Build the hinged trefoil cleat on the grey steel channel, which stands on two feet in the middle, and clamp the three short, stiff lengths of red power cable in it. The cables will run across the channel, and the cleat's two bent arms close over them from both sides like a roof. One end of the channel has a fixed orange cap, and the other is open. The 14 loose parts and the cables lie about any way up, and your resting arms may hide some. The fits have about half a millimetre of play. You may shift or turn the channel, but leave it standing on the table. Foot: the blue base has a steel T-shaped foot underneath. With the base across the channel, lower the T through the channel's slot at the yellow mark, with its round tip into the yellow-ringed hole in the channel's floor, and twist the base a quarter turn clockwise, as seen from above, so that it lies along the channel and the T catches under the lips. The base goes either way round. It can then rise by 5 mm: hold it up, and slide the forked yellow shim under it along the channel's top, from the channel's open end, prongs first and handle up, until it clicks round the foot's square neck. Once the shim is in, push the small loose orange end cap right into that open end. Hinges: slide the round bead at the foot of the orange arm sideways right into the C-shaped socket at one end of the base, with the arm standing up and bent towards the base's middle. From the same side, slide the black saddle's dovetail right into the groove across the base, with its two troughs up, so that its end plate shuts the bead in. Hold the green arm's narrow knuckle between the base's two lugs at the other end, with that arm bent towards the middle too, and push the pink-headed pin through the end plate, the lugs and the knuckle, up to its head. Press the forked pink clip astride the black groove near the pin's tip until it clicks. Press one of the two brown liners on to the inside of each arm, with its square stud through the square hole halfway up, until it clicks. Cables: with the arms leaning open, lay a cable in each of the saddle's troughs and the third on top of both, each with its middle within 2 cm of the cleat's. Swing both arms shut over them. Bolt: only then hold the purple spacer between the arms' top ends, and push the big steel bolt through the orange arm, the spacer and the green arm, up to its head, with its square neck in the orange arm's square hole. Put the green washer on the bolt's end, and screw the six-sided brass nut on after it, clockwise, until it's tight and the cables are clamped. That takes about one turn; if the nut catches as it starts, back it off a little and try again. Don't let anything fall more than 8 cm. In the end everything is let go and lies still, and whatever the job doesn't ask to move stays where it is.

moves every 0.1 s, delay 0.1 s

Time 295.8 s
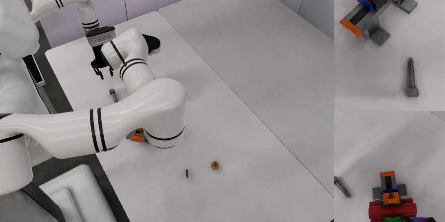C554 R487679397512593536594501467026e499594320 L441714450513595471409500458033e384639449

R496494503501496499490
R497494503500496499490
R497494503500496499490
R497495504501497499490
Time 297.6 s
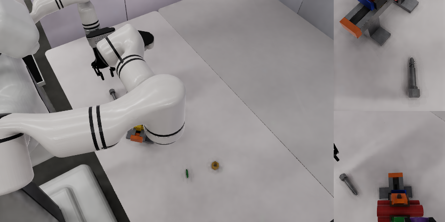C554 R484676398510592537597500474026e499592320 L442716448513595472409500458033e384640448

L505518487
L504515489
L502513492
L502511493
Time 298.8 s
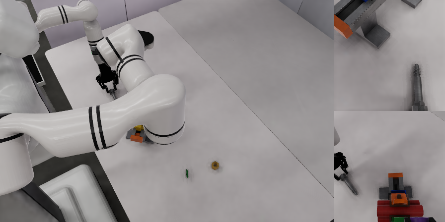C554 R484676398510592537597500474026e499592320 L444728443513595472410499457025e386644443

L500502498500501500486
L501501498500500500488
L501501498500500500489
L501501498500500500489
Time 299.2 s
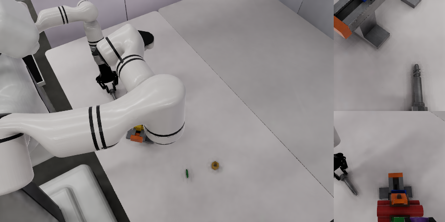C554 R484676398510592537597500474026e499593321 L444728443513595471409499458021e386644443

L501501498500500500489
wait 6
R497507505 L501493499
R494513511 L501485499
R488519515 L506476498499503497490
R486521518 L510472498499506495490
R489514511 L518472496498509492490
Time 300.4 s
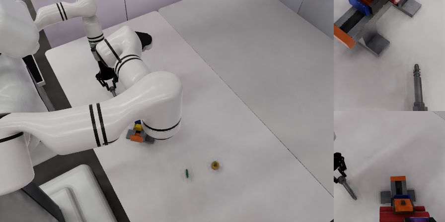C554 R482682404511592537596499474026e498596325 L446720441515594470408502461021e387643445

R494505503 L524472494498512489490
L516483497499507493490
L516484496499507492490
L522479494498511488490
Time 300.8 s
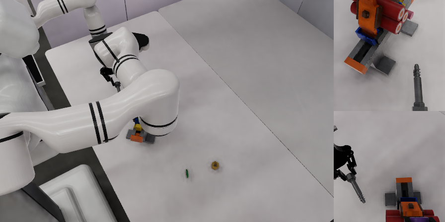C554 R481683405510592537597499475026e497598328 L453712439522591465404513474021e388641447

L528475494498512487490
L527477495499511487490
L528477494499511486490
L527478494499511486490
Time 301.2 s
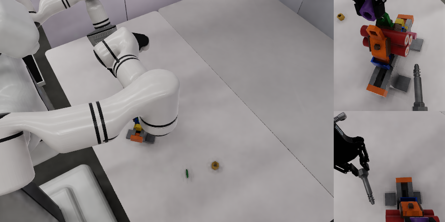C554 R481683405510592537597499475026e497598328 L464703436533585458406532491021e391639449

L528478496500511486490
L528478496500510486490
L528478496500509486490
L526481497501509487490
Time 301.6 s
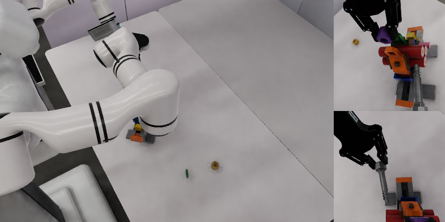C554 R480683405510592537597499475026e497598328 L476694434542577452414551505021e394637449

L517488498501506491490
L515491497500504492490
L515493495500505492490
L514493494500504492490
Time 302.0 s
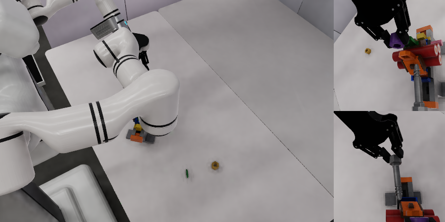C554 R480683405510592537597500475026e497598328 L482691434547572450421560513021e397636450

L511494494500503494490
L507498494500503496490
L506501493500502497490
L506502493499502497490
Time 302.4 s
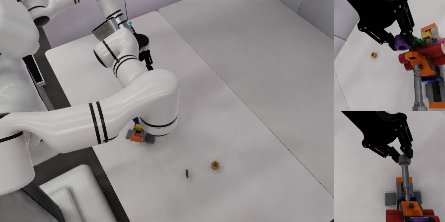C554 R480683405510592537597500475026e497598328 L486690432551569448427567517021e398636449

L505502493500502496490
L505501493500501497490
L504501493500502497490
L503501496
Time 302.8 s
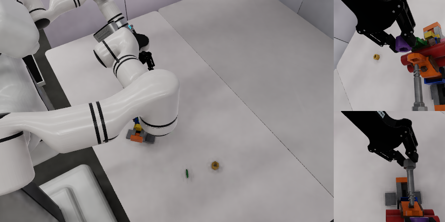C554 R480683405510592537597500475026e497598328 L487691430552567447431570519021e399637447

L501500498
L501498498
L501498498
L501498498
L501498498
L501499499
hold
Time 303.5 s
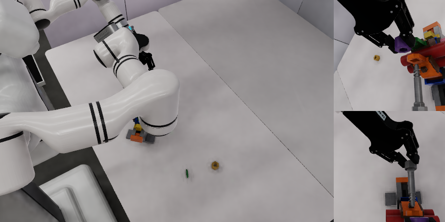C554 R480683405510592537597500475026e497598328 L487691429552566446431570519021e399637447

hold
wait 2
R500503500 L499500498
R500506500 L499499496500498500490
R500507500501500500490 L498500497
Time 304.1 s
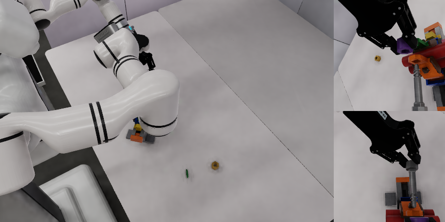C554 R480685405510592537597499474026e497599328 L488690428553566447431570518021e399638447

R500507500 L498502500
R499507500
R499507500
R499507500
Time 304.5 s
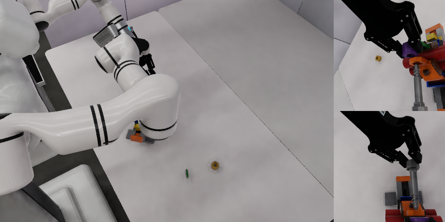C554 R480688405510592538597500475026e497601327 L487691428553566447431570518021e397639446

R500507500
R500505501
R500505500
R500506500
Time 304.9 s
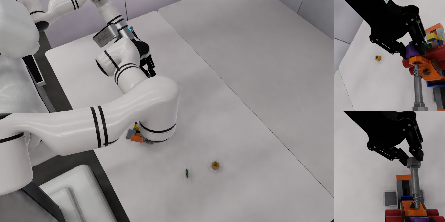C554 R480690405510592538597500474026e496602327 L487691428553566447431570518021e397639446

R500506500
R500503500
R499500500
hold
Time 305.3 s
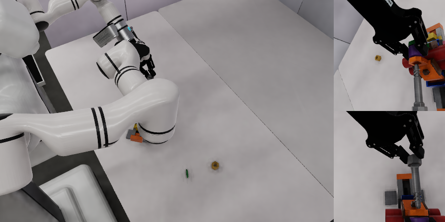C554 R480692405510592538597500474026e496603327 L487691428553566447431570518021e397639446

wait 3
L500500498
L499500496
L499499494
L499499494
L500500496
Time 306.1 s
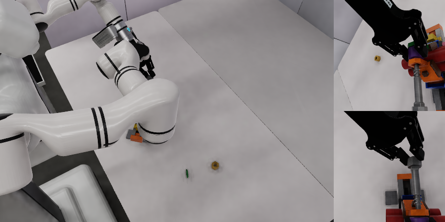C554 R480692405510592538597500474026e496603327 L487691427553566448431570518021e397639446

L500500497
L500499498
hold
hold
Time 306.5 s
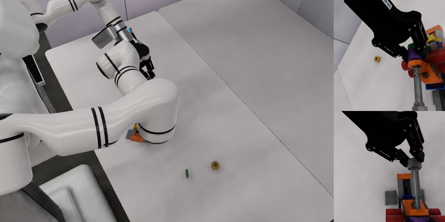C554 R480692405510592538597500474026e496603327 L487691427553566447431570518021e396640445

hold
L500500496
L499500494
L499500496
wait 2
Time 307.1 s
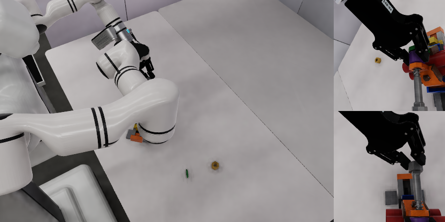C554 R480692405510592538597500474026e496603327 L487691425554566447431570518021e396640445

hold
L499500498
L499500497
L499500496
L499500496
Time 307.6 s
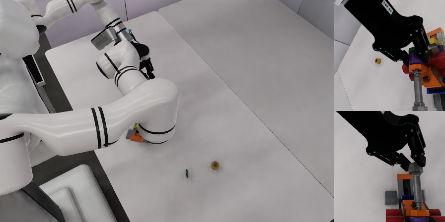C554 R480691405510592538597500474026e496603327 L486691424553566447431570518021e395641444

hold
hold
hold
hold
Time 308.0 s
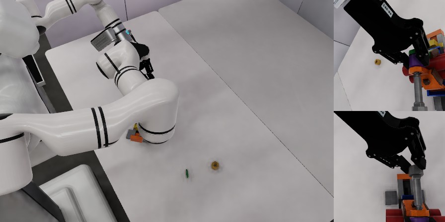C554 R480691405510592538597500474026e496603327 L486691424553566447431570518021e395641444

L500500499
L499500497
L499500496
L499501496
L499500497
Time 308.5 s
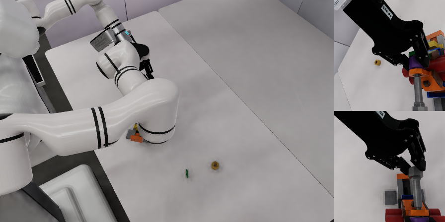C554 R480692404510592538597500474026e496603327 L486691423554566448431570518021e395642444

L499500498
hold
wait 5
L500500497
L499500495
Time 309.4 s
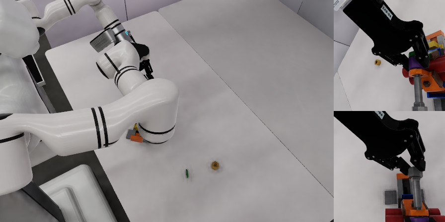C554 R480692404510592538597500474026e496603327 L486691423554566448431570518021e394642443

L499500495
hold
L501500503
L501500503
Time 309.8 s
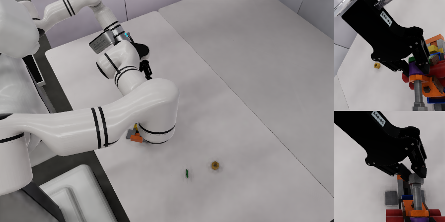C554 R480691405510592538597500474026e496603327 L485691421553566447431570518021e394643443

L501500503
L501500503
L501500502
L501500502
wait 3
L500500499
L499500497
L499500495
L499500493
L499500494
L499500497
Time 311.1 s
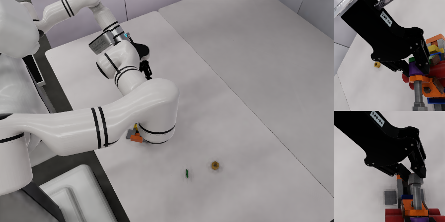C554 R480692404510592538597500474026e496603327 L485691420554566448431570518021e393643442

L499500498
L499500497
L499500497
L500500497
L500500498
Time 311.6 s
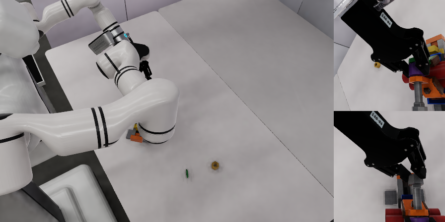C554 R480692404510592538597500474026e496603327 L485691420554566448431570518021e393643442

L500500498
hold
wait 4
L499500498
L499500496
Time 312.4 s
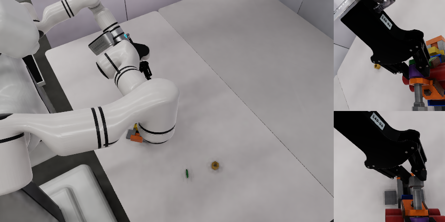C554 R480692405510592538597500474026e496603327 L485691419553566447431570518021e393644442

L499500497
hold
hold
hold
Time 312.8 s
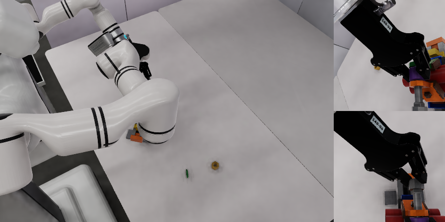C554 R480692405510592538597500474026e496603327 L485691418553566447431570518021e393644441

R500500500500499500514
R500500500500499500513
R501501500500500500510
R502501498
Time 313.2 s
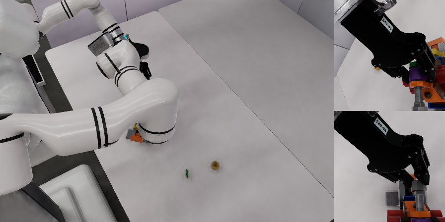C554 R480691405510592539597500475037e496603327 L485691418553566447431570518021e393644441

R502501498
R501501499
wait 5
R500500499
R500500498499500500500
R499501494495500501500
R498500492493500502500
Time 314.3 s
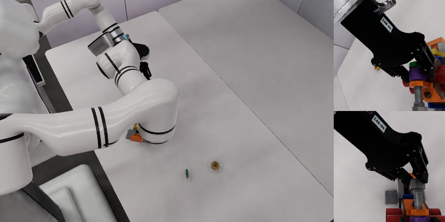C554 R480692404510593536597500475038e496603327 L485691418553566447431570518022e393644441

R496498495495500502500
R496499496496500501500
R497499495496500501500
R496499495496500502500
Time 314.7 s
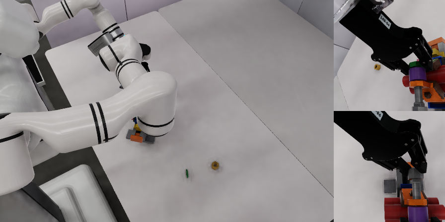C554 R480692400508596528597500475038e496601330 L485691418553566447431570518022e393644441

R497499497496500501500
R498499499498499501492
R497498501499499501492
R498499501500500500489
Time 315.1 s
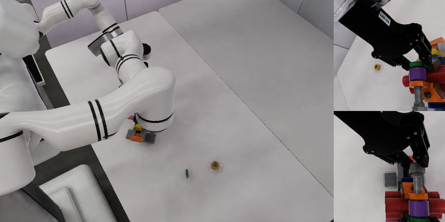C554 R479692398506597524597500475031e495600331 L485691418553566447431570518022e393644441

R499498501500500500493
R498499501
R499499502
R499499502
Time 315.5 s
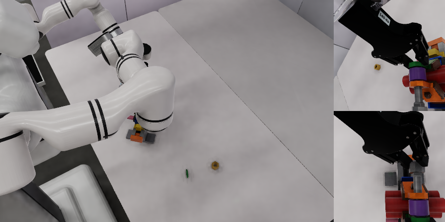C554 R479692399506597523597500475025e495600332 L485691418553566447431570518022e393644441

hold
R500500500500500500488
R500500500500500500488
R500500500500500500489
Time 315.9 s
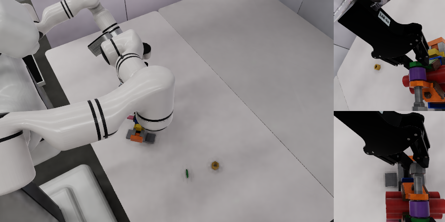C554 R479692399506597524597500475025e495600332 L485691418553566447431570518022e393644441

R500500500500500500489
R500500500500500500489
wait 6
L499500497
L498500494
L499500495
L500500498
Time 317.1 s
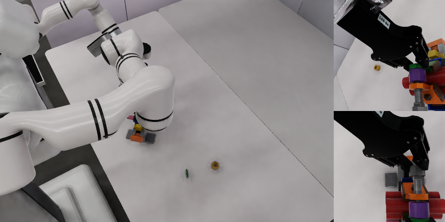C554 R479692399506597524597500475025e495600332 L484691417553566447431570518022e392644441

hold
hold
L500500497
L499500494
L499500495
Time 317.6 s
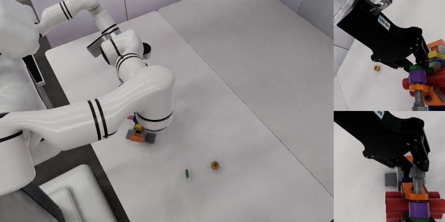C554 R479692399506597524597500475025e495600332 L484691416553566448431570518022e392645440

L499500498
hold
hold
L499500497
L499500494
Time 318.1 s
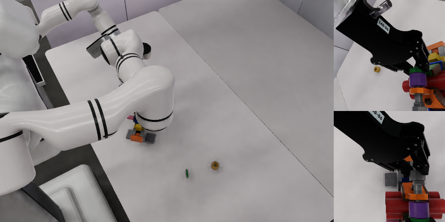C554 R479692399506597524597500475025e495600332 L484691416554566448431570518022e392645440

L499500495
hold
hold
hold
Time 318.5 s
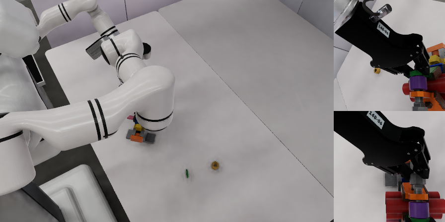C554 R479692399506597524597500475025e495600332 L483691414553566447431570518022e391646439

hold
L500500498
L499500497
L499500498
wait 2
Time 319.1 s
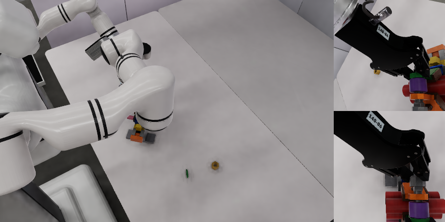C554 R479692399506597523597500475025e495600332 L483691414553566447431570518022e391646439

hold
L500500498
L499500496
L499500496
L499500497
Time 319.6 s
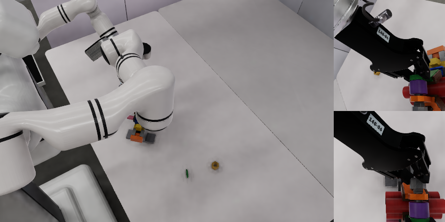C554 R479692399506597523597500475025e495600332 L483691413553566447431570518022e391646438

hold
Le497498504
Le498498504
L500499502
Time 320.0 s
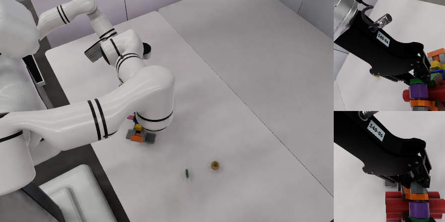C554 R479692399506597523597500475025e495600332 L483691412553566447431570518022e390646438

hold
hold
hold
hold
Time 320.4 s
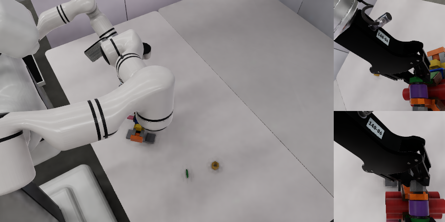C554 R479692399506597523597500475025e495600332 L483691412553566447431570518022e390646439

hold
L500500499
L500500498
L499500497
L499500496
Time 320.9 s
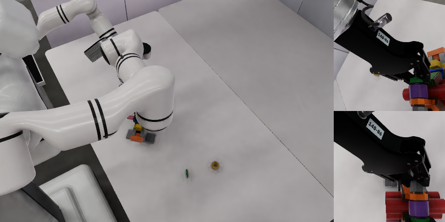C554 R479692399506597524597500475025e495600332 L483691412553566447431570518022e390646439

L500500497
L500500498e498498503
Le498498504
hold
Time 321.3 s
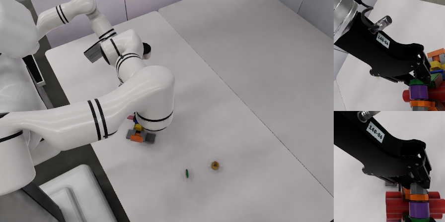C554 R479692399506597523597500475025e495600332 L483691411553566447431570518022e389646439

hold
hold
R500500500500500500514
R500500500500500500513
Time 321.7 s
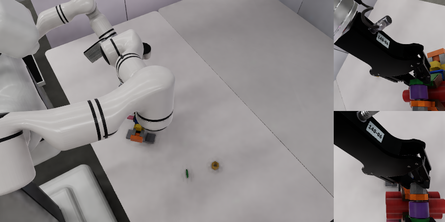C554 R479692399506597524597500475027e495600332 L483691411553566447431570518022e389646439

R500500500500500500509
hold
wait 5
R500497499
R499494499
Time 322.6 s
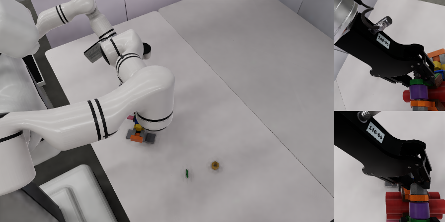C554 R479692399506597523597500475036e495600332 L483691411553566447431570518022e389646439

R500485497
R500478495
R503476492500502499500
R506477490500504499500
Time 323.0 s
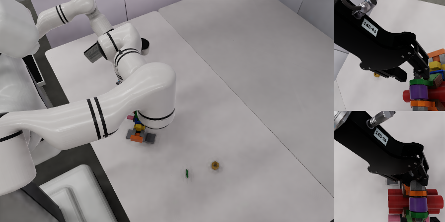C554 R478686397506597523597501475036e496596330 L483691411553566447431570518022e389646439

R512487484499510500500
R517497479499515501500
R519506475498517501500
R520510474498519500500
